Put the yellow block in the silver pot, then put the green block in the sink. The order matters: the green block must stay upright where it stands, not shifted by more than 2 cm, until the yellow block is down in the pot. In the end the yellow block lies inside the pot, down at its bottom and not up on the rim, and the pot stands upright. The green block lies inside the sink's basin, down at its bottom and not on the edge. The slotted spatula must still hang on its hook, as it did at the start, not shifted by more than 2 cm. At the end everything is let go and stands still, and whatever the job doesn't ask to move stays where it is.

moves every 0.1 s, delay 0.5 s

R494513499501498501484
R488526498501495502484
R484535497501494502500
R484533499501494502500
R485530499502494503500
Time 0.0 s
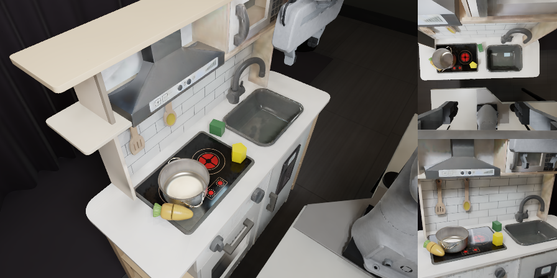C546 R545584390501600498565501576079e636529313

R485531498502493503500
R485531497502493503500
R485531498501493503500
R485531498501493503500
R485531498502493503500
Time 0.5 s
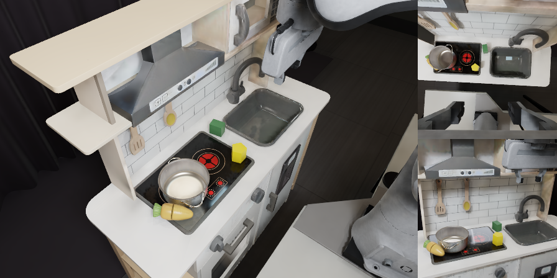C546 R540595389498600500559501581061e635528315

R485531498502493503500
R485531498502493503500
R485532498501493502500
R485531498501494502500
R486528498501495502500
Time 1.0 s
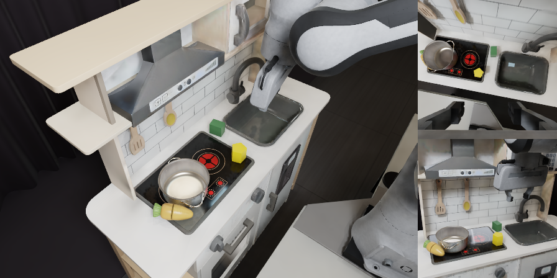C546 R532613387493600503547501588061e629525322

R491518499501497502500
R493514499
R493512499
R492515499
R493512499
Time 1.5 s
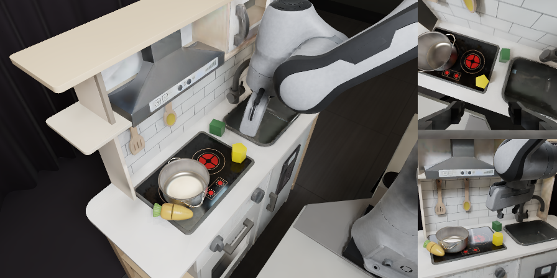C546 R524630386488599505535500594061e618521330

R495508499
R496507499
R496507499
R495508500
R495507499
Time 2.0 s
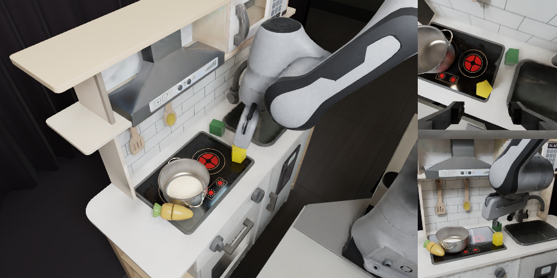C546 R521637386487599505533500594061e610520335

R496506499
R498503499
hold
hold
hold
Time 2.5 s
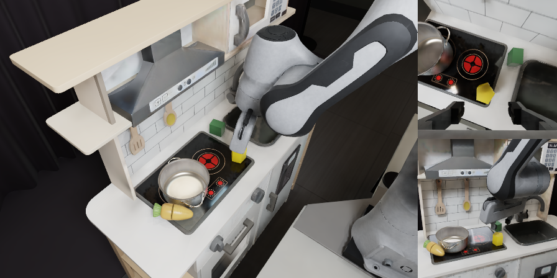C546 R519641385487599505534500594061e605520338

R498510500
R498519501500499500500
R498522501
R498516501
R499510501500499501500
R499509501
R500509501
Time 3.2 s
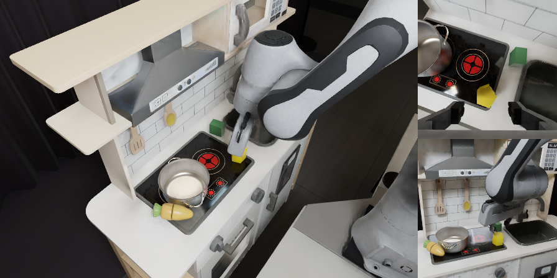C546 R518644385487599505533500594061e602520339

R500507501
R499507501500499500500
R499507501
R499507501
R500503501500500500460
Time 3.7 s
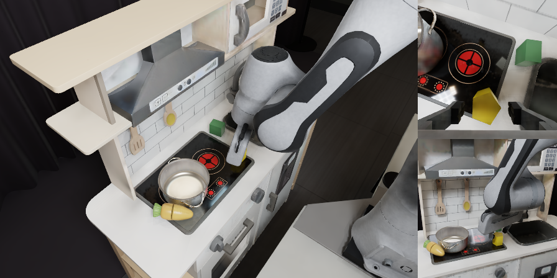C546 R518652385487599505532500595061e594521344

R500501501500500500460
R500499500500500500460
R500500500500500500464
R500500500500500500464
R501500500500500500464
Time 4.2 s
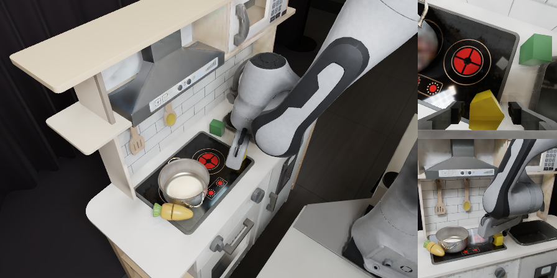C546 R517655386487599505532500595053e591522346

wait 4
R495487497
R489475493
R484470488
R484475486500499500490
R482482485
R480482485
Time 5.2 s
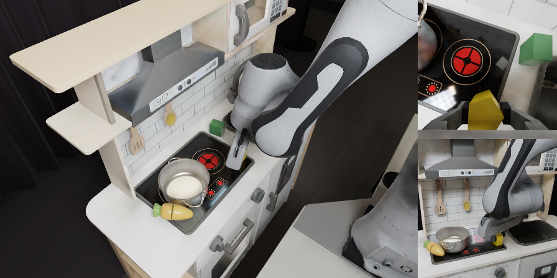C546 R517655385486599505532500595037e591522345

R476486483
R475490482500499500490
R475497481
R474500482
R473502482501500500490
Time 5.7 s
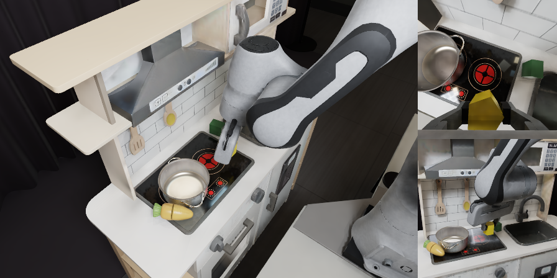C546 R509642379485599504531500595037e598520340

R475502483
R485502490
R488502493500500500490
R488501493
R486502490
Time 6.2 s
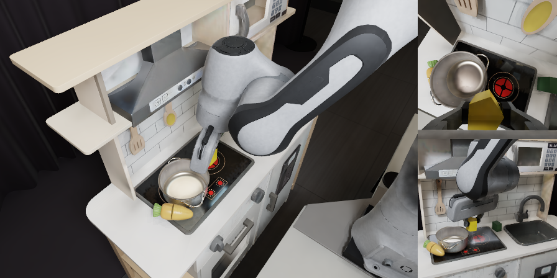C546 R496638369484599504529501596037e594521339

R489502493
R492501496
R493501496
R493501495
R493501496500499500490
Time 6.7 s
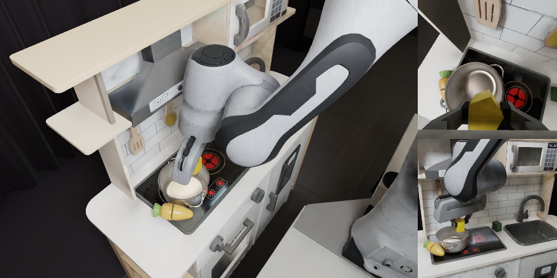C546 R488639362484599504529501596037e589522341

R493501496
R495501497
R497501498
hold
hold
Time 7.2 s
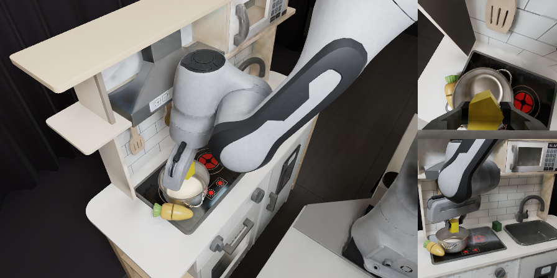C546 R484639360484599504529501596037e586523341

hold
R500507500
R500513500
R500520501
R500521501
R500518501
